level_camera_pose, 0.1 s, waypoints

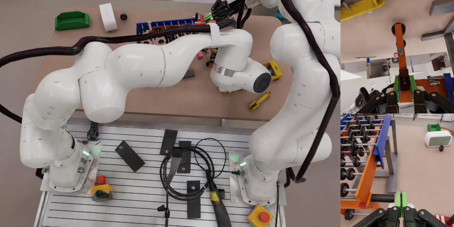R 177 863 844, -88 44 -19, -21 1 98, 0. L 212 855 655, -23 58 79, -97 -9 -21, 17. Camera 1010, 1 92 40, 100 -1 0
R544716461412544481479501598000 L553714414477558579403491479017

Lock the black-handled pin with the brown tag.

L553714415477557579403490479000
